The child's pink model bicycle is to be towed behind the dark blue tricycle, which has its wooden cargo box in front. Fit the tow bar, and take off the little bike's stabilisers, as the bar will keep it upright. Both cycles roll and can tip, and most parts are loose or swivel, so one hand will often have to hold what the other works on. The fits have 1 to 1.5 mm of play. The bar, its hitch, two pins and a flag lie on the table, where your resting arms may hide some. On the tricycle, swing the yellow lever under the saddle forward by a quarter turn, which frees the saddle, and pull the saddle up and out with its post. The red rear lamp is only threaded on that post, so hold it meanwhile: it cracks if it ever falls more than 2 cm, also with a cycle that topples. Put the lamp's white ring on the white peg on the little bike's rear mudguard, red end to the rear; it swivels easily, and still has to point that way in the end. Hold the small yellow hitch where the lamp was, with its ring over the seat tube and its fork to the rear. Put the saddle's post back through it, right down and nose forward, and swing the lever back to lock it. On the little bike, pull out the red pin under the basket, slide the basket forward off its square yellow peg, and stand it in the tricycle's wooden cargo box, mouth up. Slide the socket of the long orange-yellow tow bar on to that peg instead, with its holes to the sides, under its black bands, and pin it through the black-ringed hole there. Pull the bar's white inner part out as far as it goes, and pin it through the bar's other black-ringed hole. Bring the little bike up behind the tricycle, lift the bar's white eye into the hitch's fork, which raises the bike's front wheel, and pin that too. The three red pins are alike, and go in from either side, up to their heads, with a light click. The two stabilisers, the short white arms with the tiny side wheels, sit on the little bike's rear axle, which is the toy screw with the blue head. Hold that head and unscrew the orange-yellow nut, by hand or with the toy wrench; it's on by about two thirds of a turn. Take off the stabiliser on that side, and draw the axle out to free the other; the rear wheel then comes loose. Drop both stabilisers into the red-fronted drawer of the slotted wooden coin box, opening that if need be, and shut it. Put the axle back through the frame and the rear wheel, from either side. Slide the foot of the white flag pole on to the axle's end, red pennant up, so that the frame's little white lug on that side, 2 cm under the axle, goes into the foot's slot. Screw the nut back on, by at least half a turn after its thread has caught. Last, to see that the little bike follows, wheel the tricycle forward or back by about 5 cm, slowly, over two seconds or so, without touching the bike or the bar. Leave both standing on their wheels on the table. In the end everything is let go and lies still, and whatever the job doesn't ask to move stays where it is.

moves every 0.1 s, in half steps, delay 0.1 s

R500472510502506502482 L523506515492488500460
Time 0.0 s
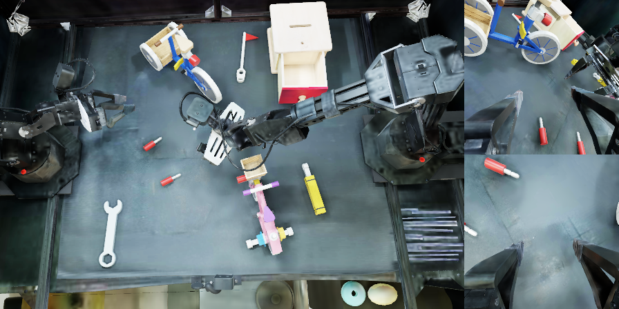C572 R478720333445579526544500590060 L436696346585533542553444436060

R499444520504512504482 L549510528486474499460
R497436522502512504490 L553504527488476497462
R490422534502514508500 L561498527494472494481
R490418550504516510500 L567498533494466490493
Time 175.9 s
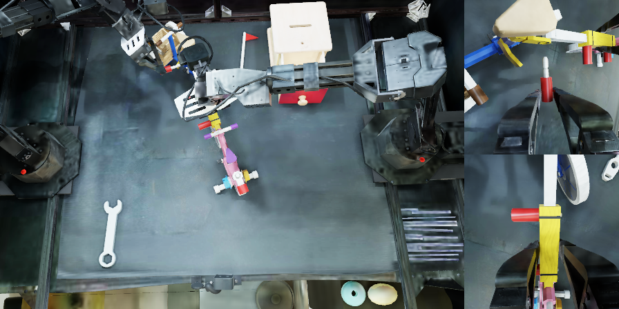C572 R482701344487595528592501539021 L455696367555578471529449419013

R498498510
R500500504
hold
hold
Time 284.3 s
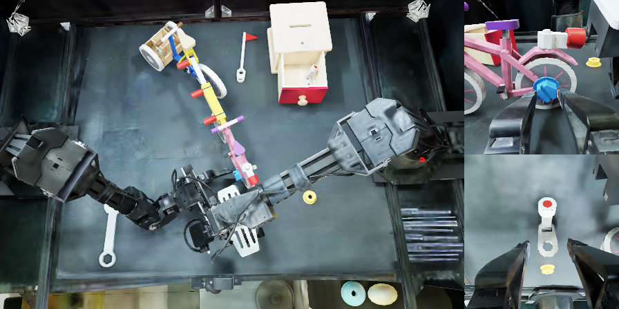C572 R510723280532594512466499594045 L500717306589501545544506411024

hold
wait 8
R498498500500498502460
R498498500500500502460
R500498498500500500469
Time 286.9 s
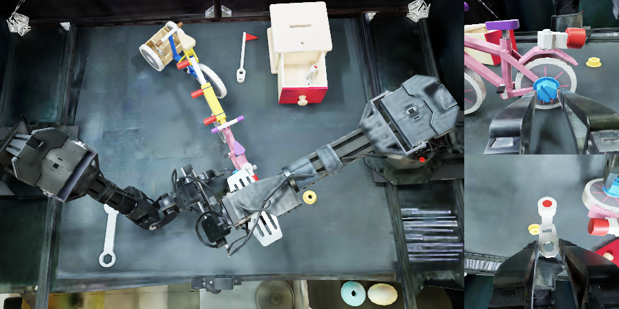C572 R519699287532593520453498588023 L500717306589501545544506411024

R524474553502490496490
R529476565504488496490
R532472578504486496490
R523480559504492496490
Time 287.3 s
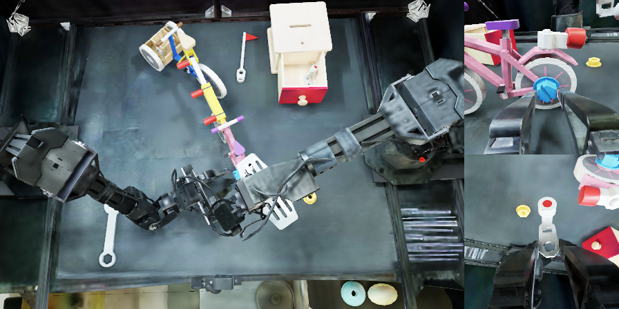C572 R524693295532592524445497584023 L500717306589501545544506411024

R521484559504490496490
R525486569504488494490
R528480579504486494490
R519488561504492494490
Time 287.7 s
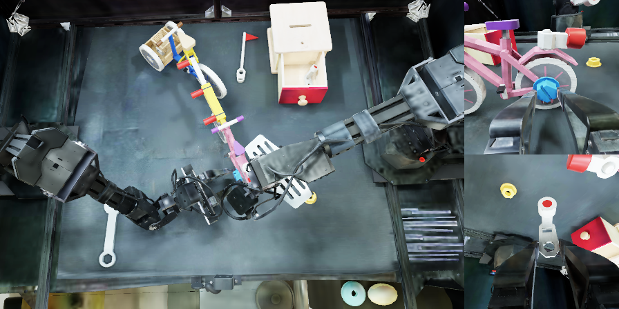C572 R529689305531591528438497579023 L500717306589501545544506411024

R519490563504490494490
R523490571504488494490
R526486583504486494490
R517492563504492494490
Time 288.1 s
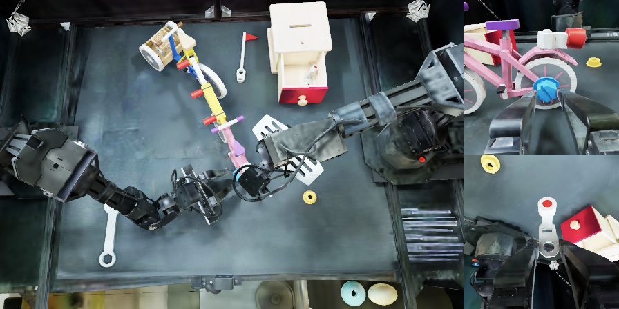C572 R533686316530590532432497573023 L500717306589501545544506411024

R515494563504492494490 L502486496
R519494571506488492490 L502474494
R520490585506486494490 L502460490
R515494565504492494490 L502460490
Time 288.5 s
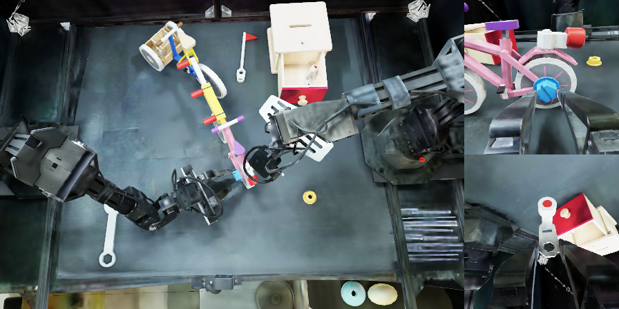C572 R536683327529589536426496568023 L500717306589502545545507411024

R515494565504490494490 L502454490
R517494573504486492490 L502452490496502496490
R518494587506486492490 L502446490496502494490
R513498567506492492490 L502456490496502494490
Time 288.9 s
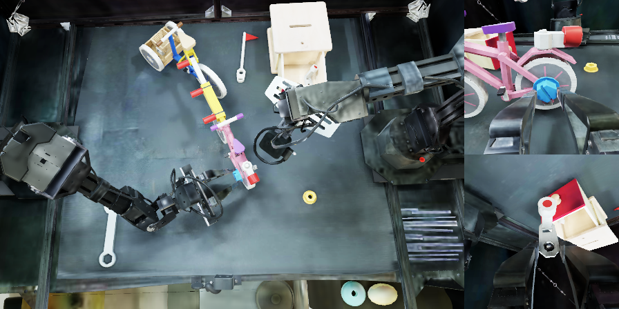C572 R539680338526588540421496561023 L500712304589502545544506411024

R511498565504492494490 L500464492488502491490
R511498573504488492490 L500466494480502489490
R512498589504486492490 L500464494475500485490
R509502566504492492490 L500470496481500487490
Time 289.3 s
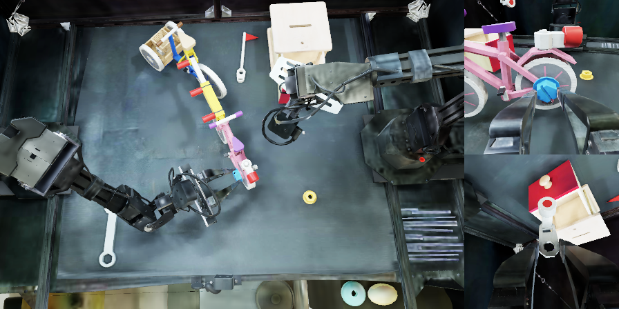C572 R541678350524587544416496554023 L500708304590502544544499410024

R505504566504492492490 L500472494479500487490
R505508574504488492490 L500472494475502487490
R506510590504486492490 L500470496473502485490
R505510568504492492490 L500474498481500487490
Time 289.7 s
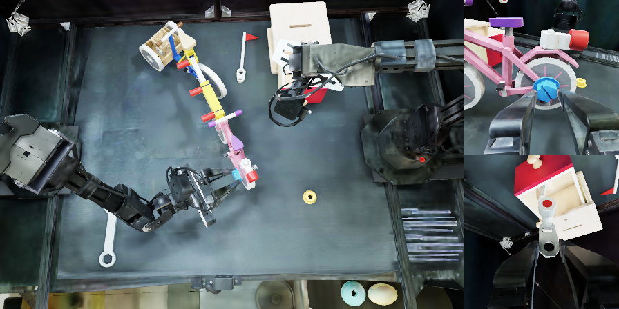C572 R542677361522585547412496547023 L499706303590503544544484412024

R495528562504490492490 L500478496481502487490
R487546563504486490490 L500478496475502485490
R485558573504484490490 L498478496473502483490
R487576557504486490490 L498478496471502483490
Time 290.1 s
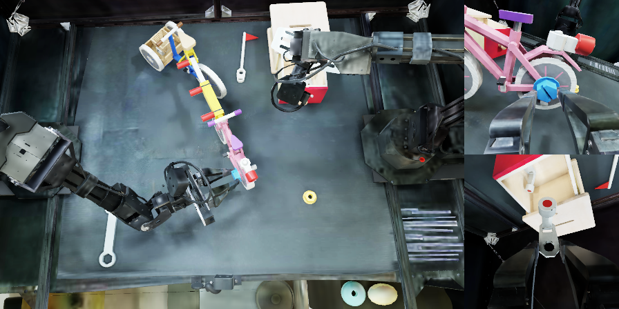C572 R541680372519584551408496540023 L499705303590503544542469415024

R486588537502488490490 L498480496469502483490
R487586519502490490490 L500480496473502485490
R493588514500496490490 L498482496469502483490
R499594512500500492490 L498480494463502480490
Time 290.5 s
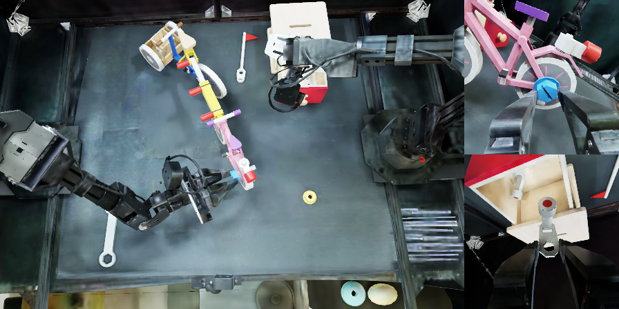C572 R538691377516582554406497533023 L498705303590503543539451422024

R504570508500500492490 L498480494475502485490
R506542508500500492490 L498480496475502485490
R508524508500502494490 L498482494467502482490
R508518506500502494514 L498482496461502480490
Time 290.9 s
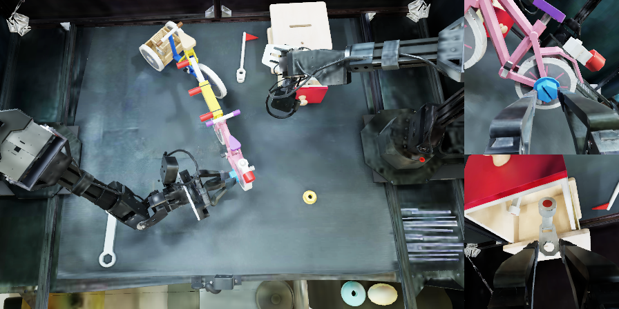C572 R537699377516582555405497532023 L498705302590504542534434433024

R508518506500500492508 L496482496459504478490
R506516506500500494506 L496482496459504478490
R506514506 L496482496459504478490
R506478502498502496469 L498482496465502482490
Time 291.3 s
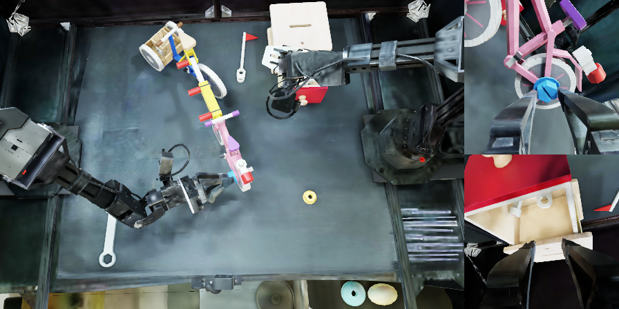C572 R538701378517582555405498532031 L497705302591504541525415453024

R504444500498500498469 L500482496471502485490
R498416498500500500483 L500482496475502485490
R492426500 L500484498482502489490
R495456470498492506500 L500484496479502487490
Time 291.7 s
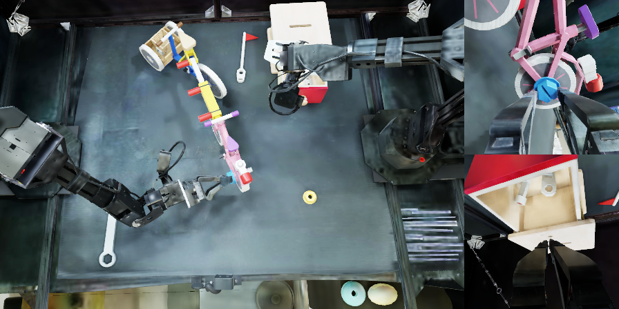C572 R540694378521582554406502533000 L496705302592504540518406470023

R497480440496482506500 L500482496473502485490
R499492430496480504500 L500484498475502487490
R499516426496478502500 L502482496477502487490
R503534430496480502500 L500486498477502487490
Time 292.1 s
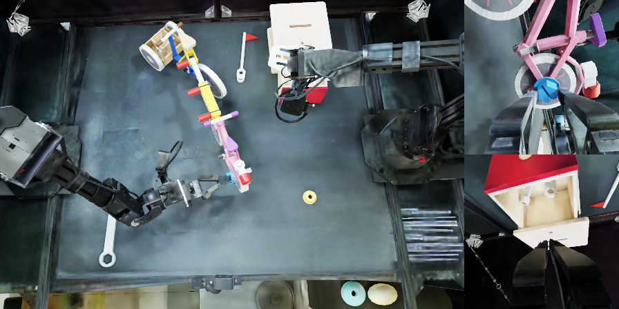C572 R540691370515583554403501526000 L496705302592505539512402485023

R503544428496480502500 L500484498475502487490
R503534442496484502500 L500484498482502489490
R503536444496486502500 L502484498482500489490
R505544442494484502500 L502484498479500487490
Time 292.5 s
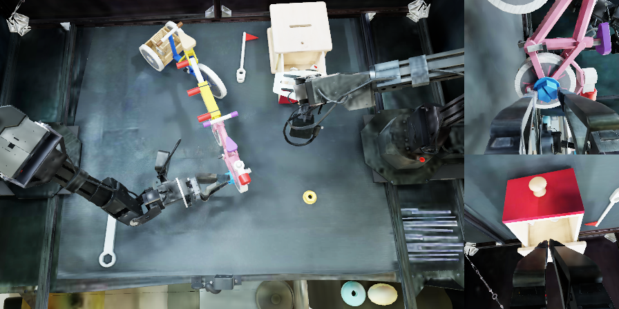C572 R541697360510584553401501517000 L495705301592505539506400498023

R503550436494482502500 L502484498477502487490
R501540444496484502500 L502484498482502489490
R502540464496486500500 L502486498484502491490
R503542480496488500500 L502484498486500491490
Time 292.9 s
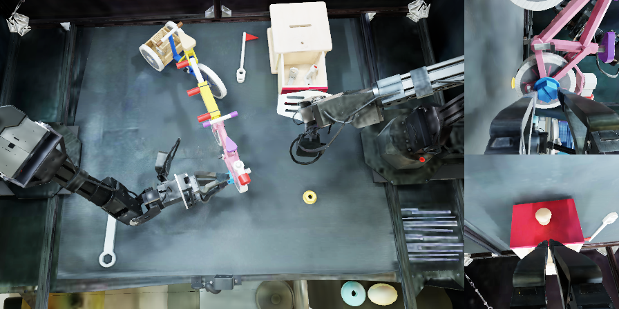C572 R542704351504585552400500509000 L495705301592505538501401511023

R503542488498490500500 L502486498486500491490
R502536492498492498500 L502484498488502491490
R500528492498492498500 L502484498490502492490
R500524492498492498500 L502486500492500494490
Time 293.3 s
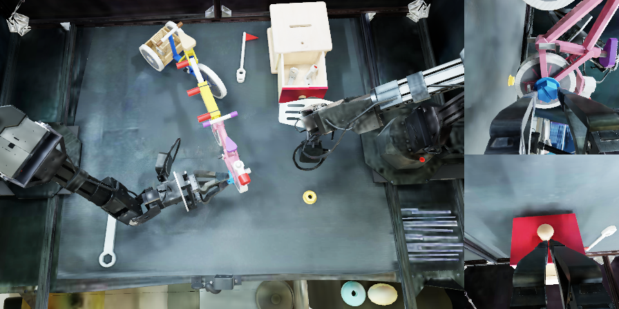C572 R542710350502586551400499504000 L495704301592505538497402519023

R502522492500492498500 L502484500494500494490
R502520492500494500500 L504486500494500494490
R500520492500494500500 L504486500494500494490
R500520492498494500500 L504486500494500494490
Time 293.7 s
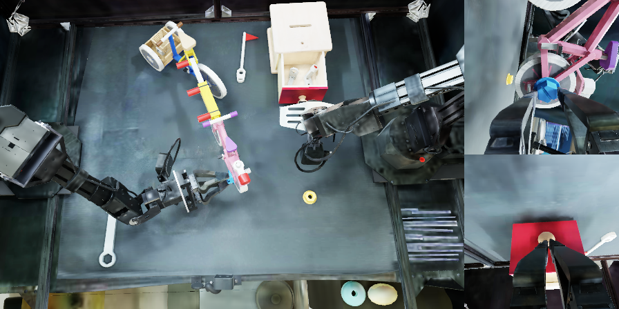C572 R542714349500586550400499501000 L495704301592505538496403523023

R500514494 L502486498482502489490
R500508494 L502486498469502485490
R500504494 L504488500477500487490
R502504496 L502488500490500494490
